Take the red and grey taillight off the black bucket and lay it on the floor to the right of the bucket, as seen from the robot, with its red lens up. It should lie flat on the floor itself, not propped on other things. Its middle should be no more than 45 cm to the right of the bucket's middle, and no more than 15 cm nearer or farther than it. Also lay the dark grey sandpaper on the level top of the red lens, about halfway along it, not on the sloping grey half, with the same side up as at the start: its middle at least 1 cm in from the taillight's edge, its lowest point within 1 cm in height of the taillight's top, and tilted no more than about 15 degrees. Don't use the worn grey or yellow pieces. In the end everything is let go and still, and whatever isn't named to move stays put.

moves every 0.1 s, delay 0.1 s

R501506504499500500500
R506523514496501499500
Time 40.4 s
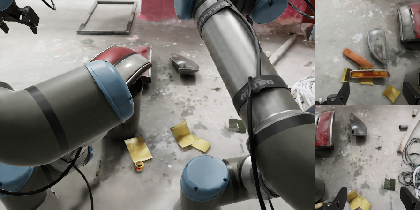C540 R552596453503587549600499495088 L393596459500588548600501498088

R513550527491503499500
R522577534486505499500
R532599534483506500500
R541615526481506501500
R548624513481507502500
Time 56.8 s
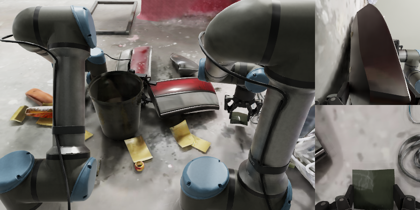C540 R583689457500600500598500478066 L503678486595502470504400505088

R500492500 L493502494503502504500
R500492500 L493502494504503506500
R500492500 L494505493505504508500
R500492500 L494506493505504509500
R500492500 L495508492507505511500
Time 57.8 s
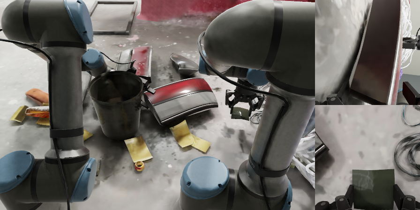C540 R583682457500600500598500478066 L497684479585534461531406486088

R500492500 L491501496
R500492500 L489500498
R500492500 L487497500
R500492500 L488495502
R500492500 L489492504
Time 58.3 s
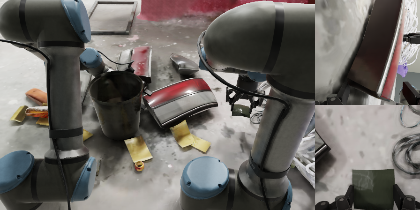C540 R583678457500600500598500478066 L493684478584536460533407486088

R500492500 L490490506
R500493500 L492489505
R500494500 L494490505
R500495501 L496492504
R500496501 L497493504
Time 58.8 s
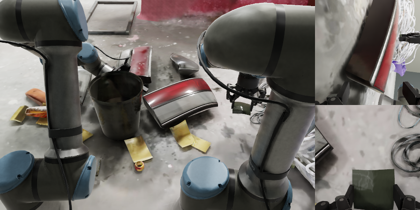C540 R583675457500600500598500478066 L489680480584536460533407485088

R500497500 L497493503
R500497500 L498493503
R500497500 L498494503
R500497500 L498494503
R500498500 L498495503
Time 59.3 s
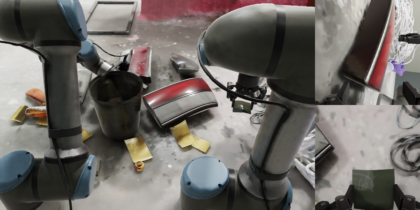C540 R583674457500600500598500478066 L488678480584536460533407485088

R500498500 L498495502
R500498500 L499496502
R500498500 L499496502
L499496502
R500498500 L499496501
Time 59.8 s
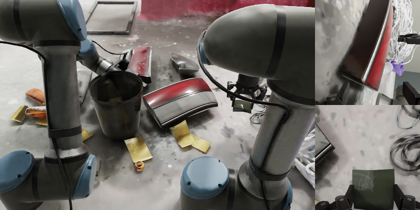C540 R583673457500600500598500478066 L488676481584536460533407485088

L499496501
L499497502
R500499500 L499496502
R500498500 L499496502
R500498500 L499496501
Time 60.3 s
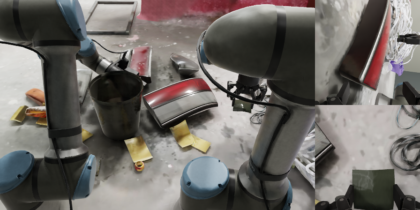C540 R583673457500600500598500478066 L488675481584536460533407485088

L499497502
R500499501 L499497502
R500498501 L499497502
L499497501
L499497501
